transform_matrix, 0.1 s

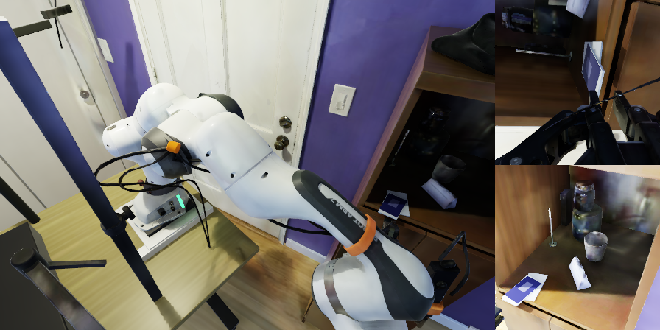R 657 279 279, -26 95 -16, 18 -12 -98, 21. Camera 661 -224 811, -53 52 -67, 70 71 0
matrix: 0.948 0.181 -0.263 0.657 0.286 -0.117 0.951 0.279 0.142 -0.976 -0.163 0.279; gripper: 0.021

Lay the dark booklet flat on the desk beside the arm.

matrix: 0.963 0.060 -0.261 0.651 0.263 -0.031 0.964 0.279 0.049 -0.998 -0.045 0.285; gripper: 0.020
